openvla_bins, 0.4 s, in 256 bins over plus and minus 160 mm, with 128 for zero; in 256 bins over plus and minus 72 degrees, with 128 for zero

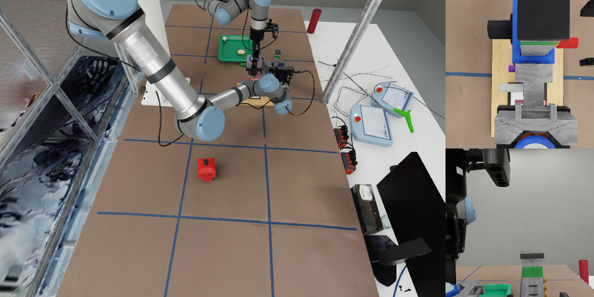R 290 -442 1205, 4 -83 55, 100 4 -2, 47. L 172 -492 1235, 1 56 83, -4 83 -56, 45. Camera 1005, 1 -57 -82

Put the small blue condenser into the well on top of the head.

128 128 128 128 128 128 138 128 133 135 128 128 128 15
